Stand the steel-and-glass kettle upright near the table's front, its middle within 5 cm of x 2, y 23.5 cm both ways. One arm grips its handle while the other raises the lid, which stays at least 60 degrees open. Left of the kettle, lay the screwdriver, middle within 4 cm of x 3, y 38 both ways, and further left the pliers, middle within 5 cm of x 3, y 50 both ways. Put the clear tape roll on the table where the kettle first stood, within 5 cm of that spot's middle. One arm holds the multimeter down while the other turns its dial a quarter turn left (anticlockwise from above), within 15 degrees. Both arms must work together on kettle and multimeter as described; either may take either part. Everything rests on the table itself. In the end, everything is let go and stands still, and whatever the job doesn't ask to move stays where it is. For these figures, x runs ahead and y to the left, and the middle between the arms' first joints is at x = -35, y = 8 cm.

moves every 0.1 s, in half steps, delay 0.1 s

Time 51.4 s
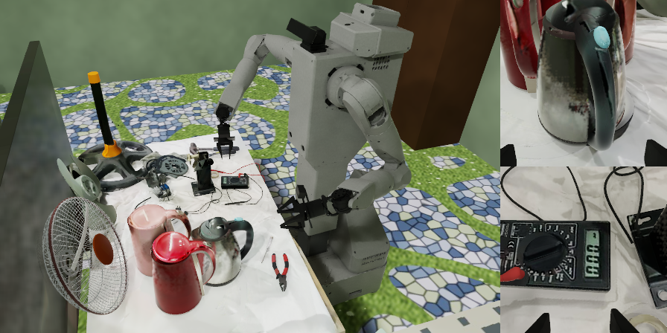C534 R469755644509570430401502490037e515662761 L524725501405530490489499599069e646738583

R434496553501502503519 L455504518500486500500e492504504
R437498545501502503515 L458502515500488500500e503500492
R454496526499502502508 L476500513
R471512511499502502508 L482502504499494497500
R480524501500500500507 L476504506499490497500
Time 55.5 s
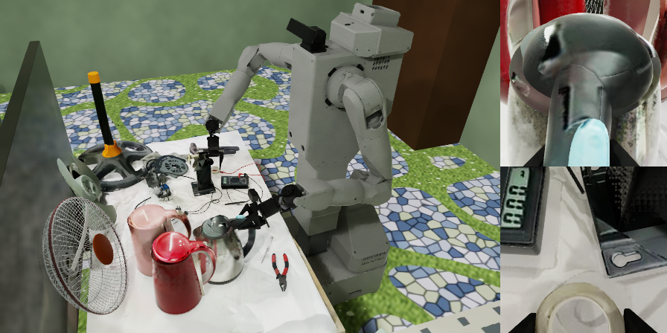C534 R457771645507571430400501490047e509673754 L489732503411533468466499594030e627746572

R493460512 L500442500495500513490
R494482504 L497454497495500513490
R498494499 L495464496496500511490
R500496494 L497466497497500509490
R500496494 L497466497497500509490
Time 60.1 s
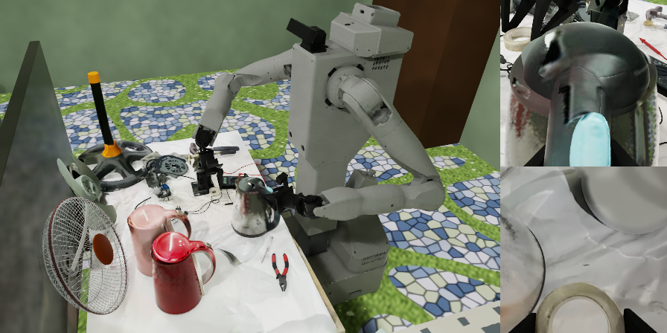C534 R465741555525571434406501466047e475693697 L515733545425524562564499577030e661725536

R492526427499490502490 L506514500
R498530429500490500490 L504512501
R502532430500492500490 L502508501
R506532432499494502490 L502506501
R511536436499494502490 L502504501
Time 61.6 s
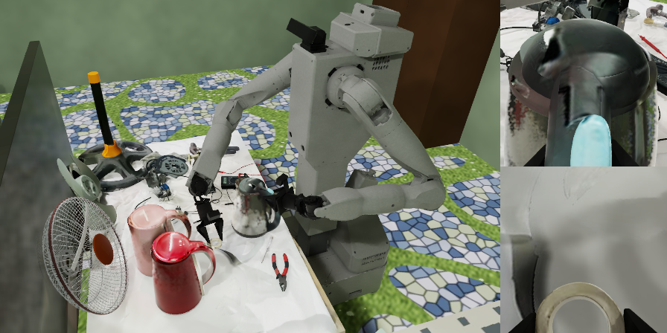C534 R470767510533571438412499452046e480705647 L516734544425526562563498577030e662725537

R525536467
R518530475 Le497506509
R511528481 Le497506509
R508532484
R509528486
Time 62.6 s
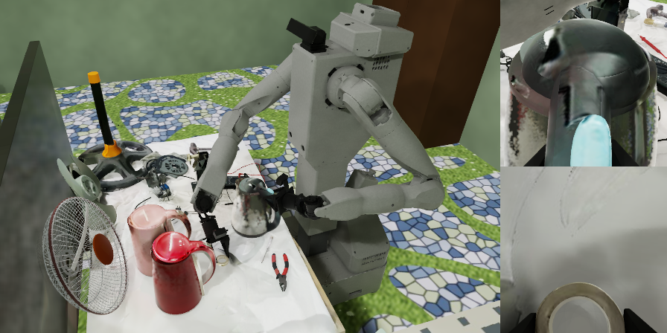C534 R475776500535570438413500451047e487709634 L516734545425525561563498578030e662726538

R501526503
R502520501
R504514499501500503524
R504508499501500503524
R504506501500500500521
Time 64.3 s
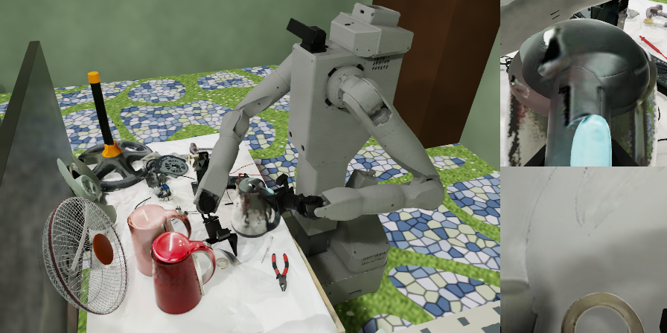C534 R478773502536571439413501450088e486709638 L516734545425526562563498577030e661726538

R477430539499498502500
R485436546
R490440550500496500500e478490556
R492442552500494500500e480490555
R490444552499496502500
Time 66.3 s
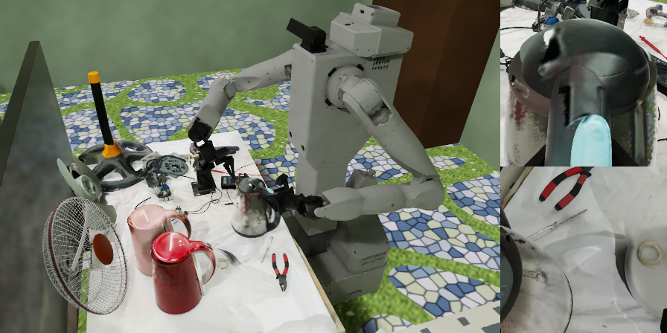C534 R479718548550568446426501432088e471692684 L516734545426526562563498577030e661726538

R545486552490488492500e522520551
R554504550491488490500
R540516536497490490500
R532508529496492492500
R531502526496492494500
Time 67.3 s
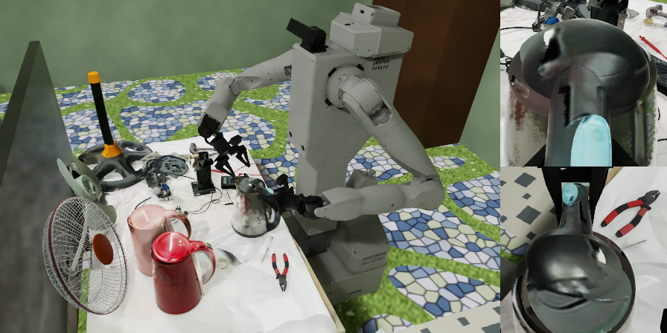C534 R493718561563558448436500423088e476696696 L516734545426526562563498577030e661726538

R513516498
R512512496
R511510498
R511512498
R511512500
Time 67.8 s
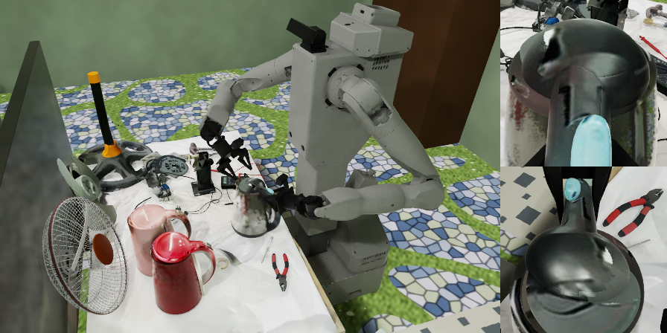C534 R495721561563558448436501423088e477699696 L516734545426526562563498577030e661726538

R506506500
hold
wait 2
R514504484497496497500
R524510470495494496500
R530514464494494494500
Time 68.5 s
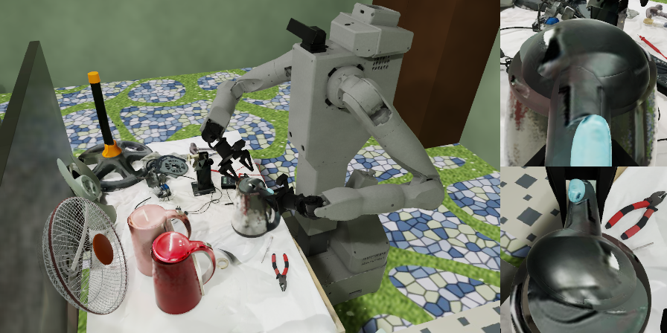C534 R498722559565556448437500422088e478700695 L516734545426526562563498577030e661726538

R522510474496496494500
R511514487
R503518492
R501520496
R501518496
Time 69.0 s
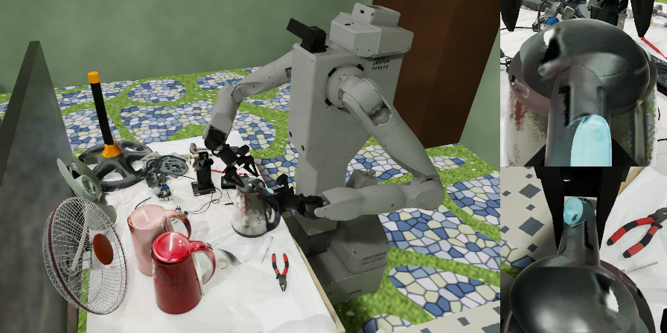C534 R501726555567553448439500421088e479704690 L516734545426526562563498577030e661726538

R504516495
R501516496
R503518499
R501514498
R501506498501500498490
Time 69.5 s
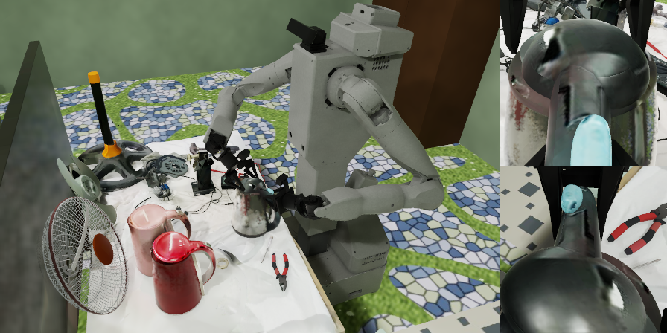C534 R502729554567553448439500421088e480705690 L516734545426526562563498577030e661726538

R499500497501500498490
R498500499500500500494
R498500499500500500494
R498500499500500500494e507508498
R498500499500500500504e507508498
hold
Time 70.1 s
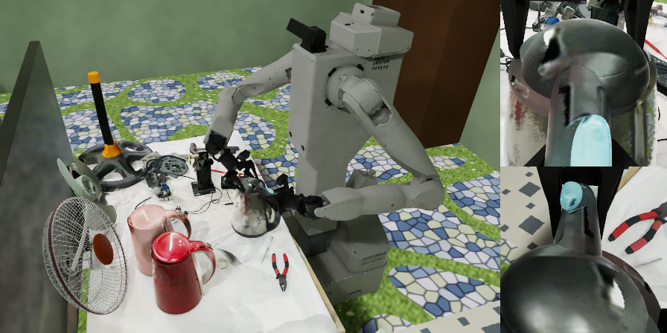C534 R502729554567553448439500421085e480705689 L516734545425526562563497577030e661726538

hold
hold
R503484499507500509500
R503468497515500518500
R506458494519500524500
R510448489517500523500
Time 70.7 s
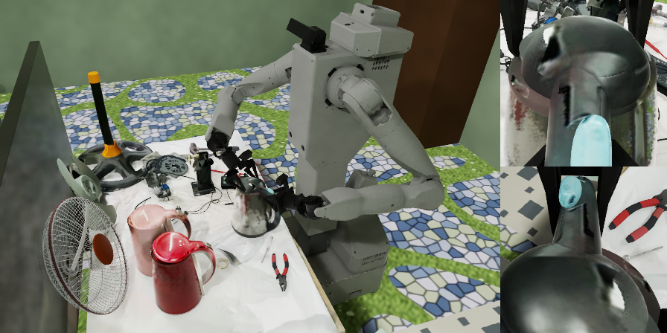C534 R502728554560565454438501421085e477702687 L516734545426526562563498577030e661726538

R521448484517500523500
R525444477515498523500
R534444472514496520500
R539446468512496519500
R539458469507496515500
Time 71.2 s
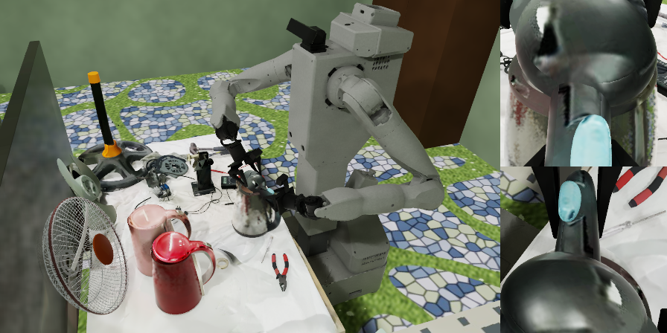C534 R505721552545583467437503422085e469692677 L516734545426526562564497577030e661726538

R533470474500496511500
R525480479499496508500
R519488483503498510500
R519490483503498510500
R519490483502498507500
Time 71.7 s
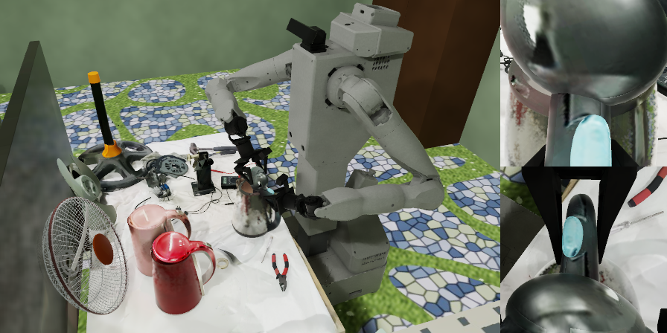C534 R510717548538588472438502422085e466686669 L516734545426526562564497577030e661726538

R511490487e492478482
R508494490e493482491
R505496493
R502496494
R502496494
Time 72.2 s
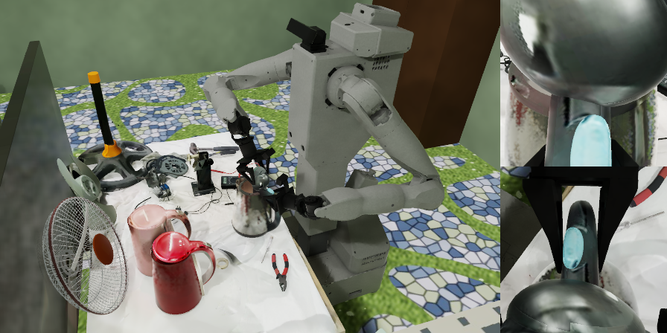C534 R511716547537589473439502421084e465682666 L516734545426526562564497577030e661726538

R504496495
R504498495
R502498494
R501498496
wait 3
R501498498499500502514 L498500499500500500536
R501498498499500502506 L500500500500500500536
L499498502502502501531
R498502510 L499494496502500501510
R495504507 L499496496
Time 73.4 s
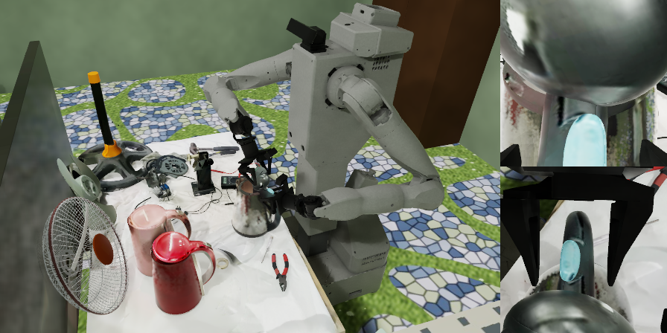C534 R512716546537588471439500421088e465682665 L516735545426526562564497577064e661726538

R496502505
R498502506
R493482508 L516494486
R488464510 L534488472
R474450518 L544490467
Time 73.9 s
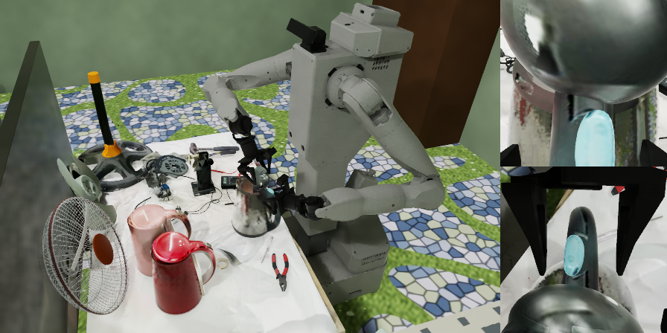C534 R511714548537589473439501421088e464681667 L518733541425525561563498578064e663724538

R463448527 L546494474
R455466537 L540494476
R455484537e489462547 L533494478e517494519
R463492531e491466542 L527496484e508502524
R477492517 L513496492
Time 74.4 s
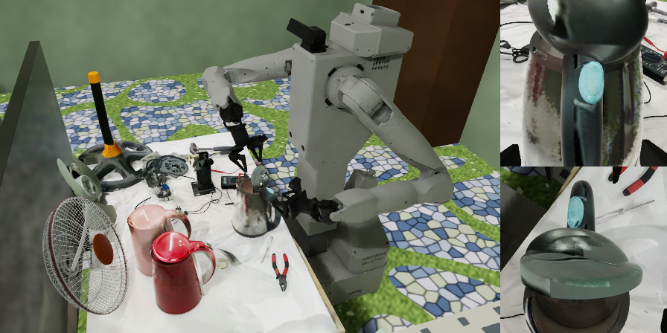C534 R502707555537589472439501421088e462674675 L527730534426526562563497577064e669720540

R484492514 L511498493
R489492513 L513498492
R486492514 L514498490e497510525
R483494513 L513500494e494514530
R486494510e495476515 L508498495
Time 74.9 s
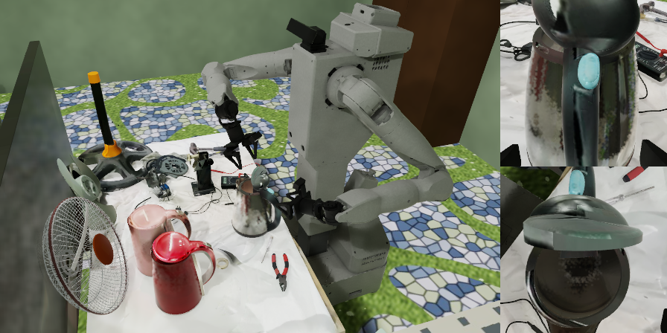C534 R498705558536589472439500421088e461670679 L531730533426526562564497577064e669721543

R490494509e495474513 L506496494
R486492510 L507498492
R486492510 L508498495e490514522
R492496505 L507500498e487518529
R497498501
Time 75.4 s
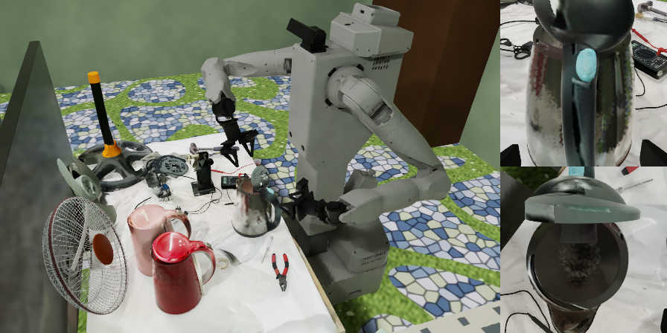C534 R495705560536589472439500421088e461667682 L533729531426526562564497577064e669722547

hold
Re498488499
Re498488499
hold
hold
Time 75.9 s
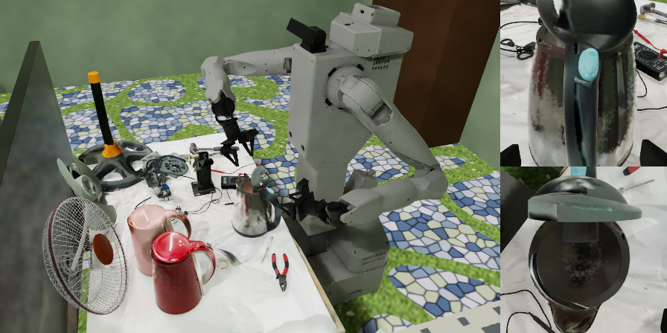C534 R496704560537589472439501421088e461666682 L532729531425525562563497578064e668724549

hold
hold
hold
hold
hold
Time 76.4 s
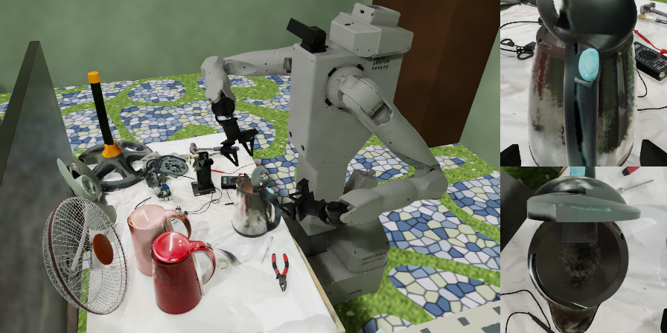C534 R496704560537589472439500421088e461666682 L532729531425525562563497578064e668724549

hold
hold
hold
hold
hold
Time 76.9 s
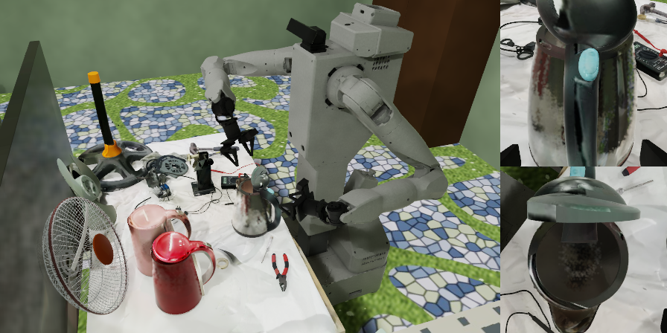C534 R496704560537589472439500421088e461666682 L532729531425525562563497577064e668724549

hold
hold
hold
hold
hold
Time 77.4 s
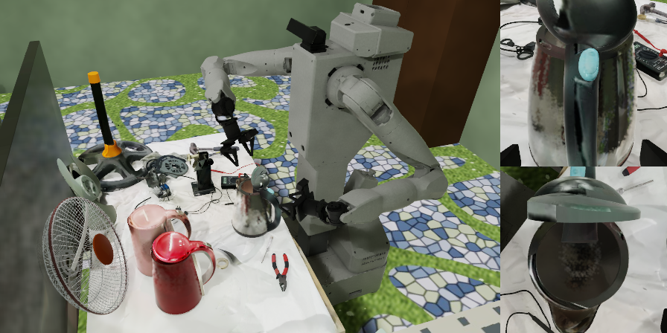C534 R496704560537589472439500421088e461666682 L532729531425525562563497577064e668724549

done
